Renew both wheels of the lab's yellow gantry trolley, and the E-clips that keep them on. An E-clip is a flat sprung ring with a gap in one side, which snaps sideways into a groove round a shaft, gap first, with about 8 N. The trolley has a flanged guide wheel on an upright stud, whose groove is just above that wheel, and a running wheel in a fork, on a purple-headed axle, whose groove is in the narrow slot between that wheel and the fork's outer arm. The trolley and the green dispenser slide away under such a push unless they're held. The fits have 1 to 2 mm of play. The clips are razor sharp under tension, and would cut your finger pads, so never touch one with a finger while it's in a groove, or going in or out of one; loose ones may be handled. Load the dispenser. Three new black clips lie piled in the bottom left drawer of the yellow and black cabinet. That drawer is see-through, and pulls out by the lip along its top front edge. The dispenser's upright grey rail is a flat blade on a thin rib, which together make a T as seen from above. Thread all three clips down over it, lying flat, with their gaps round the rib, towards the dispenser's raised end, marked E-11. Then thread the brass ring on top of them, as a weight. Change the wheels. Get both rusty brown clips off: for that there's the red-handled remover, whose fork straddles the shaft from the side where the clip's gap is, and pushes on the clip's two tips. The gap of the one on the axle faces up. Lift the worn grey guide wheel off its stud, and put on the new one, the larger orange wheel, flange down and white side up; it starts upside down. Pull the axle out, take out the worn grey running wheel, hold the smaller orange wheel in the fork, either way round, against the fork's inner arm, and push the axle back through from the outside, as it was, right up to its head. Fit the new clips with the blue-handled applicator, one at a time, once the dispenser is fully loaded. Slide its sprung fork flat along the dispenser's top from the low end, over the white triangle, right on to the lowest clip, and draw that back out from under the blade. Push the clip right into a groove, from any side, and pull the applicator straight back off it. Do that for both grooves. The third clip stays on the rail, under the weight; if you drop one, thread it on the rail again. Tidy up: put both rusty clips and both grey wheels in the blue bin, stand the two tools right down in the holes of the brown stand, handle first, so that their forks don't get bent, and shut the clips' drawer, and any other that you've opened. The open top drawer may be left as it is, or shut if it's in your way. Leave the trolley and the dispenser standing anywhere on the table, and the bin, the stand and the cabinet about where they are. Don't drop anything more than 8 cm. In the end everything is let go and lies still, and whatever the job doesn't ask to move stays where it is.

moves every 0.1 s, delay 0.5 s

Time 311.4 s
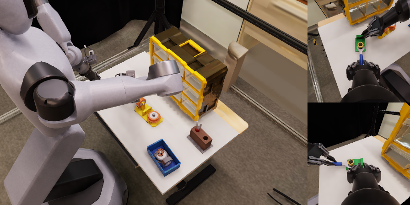C551 R465776498489571570599500515014e510656396 L432777492541591506516499401018e360641531

L501500502
L502500502
L502500502
L501500502
L501500502
L501500502
L502500501
L502500501
L501500502
L501499502
L500501502
L500503501
L498503501
L497503501
L495503501
L493503501
L490503500e502497500
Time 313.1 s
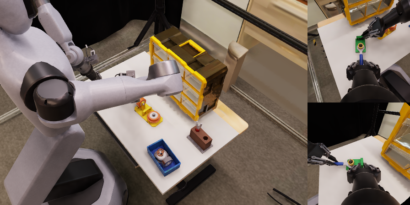C551 R465776498489571570599500515014e510656396 L433778492541591506516499401018e361641531

L489503498e502497500
L487503498
L485502497
L484502497
L485502498
